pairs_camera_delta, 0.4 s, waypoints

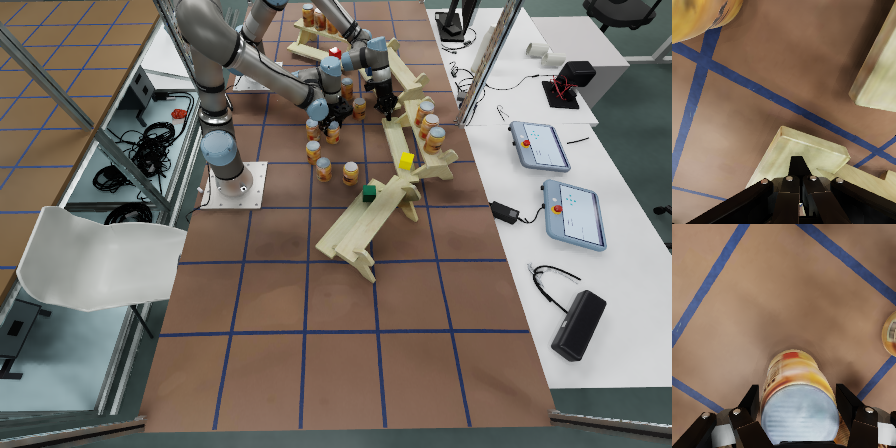R -15 -426 1333, 0 49 87, -80 53 -30, 73. L 247 -493 1365, 26 77 58, 84 -48 25, 0. Camera 1005, -1 -49 -87

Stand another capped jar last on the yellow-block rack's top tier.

R: position x=+10 y=-21 z=-34 rotation rx=+0.0 ry=+0.5 rz=+0.4 grip=-49 | L: position x=-1 y=+0 z=+2 rotation rx=+0.1 ry=-0.3 rz=+0.1 grip=+1
